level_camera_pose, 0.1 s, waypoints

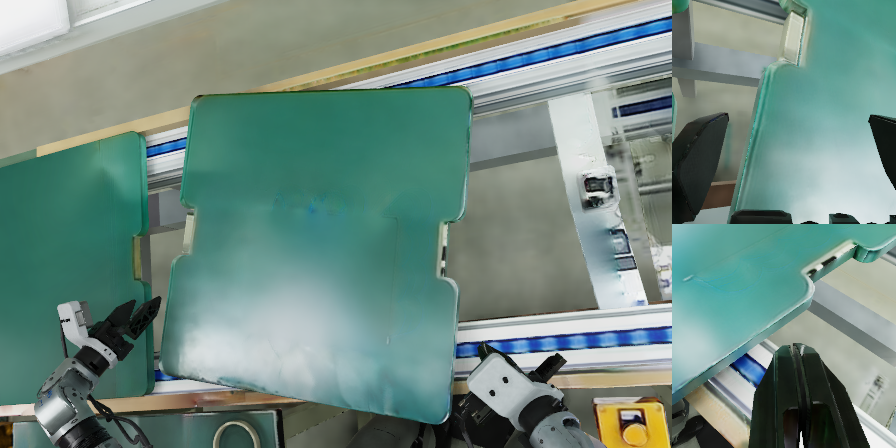R -95 752 -56, -58 58 58, 71 0 71, 0. L -635 743 4, 24 63 74, 92 -40 4, 82. Camera 833, -37 92 14, 93 37 0
R476688236442558558571500571000 L341686251524563574592460504082

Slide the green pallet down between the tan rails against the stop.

R471693238440561551565500576000 L340691250521565573590458512082
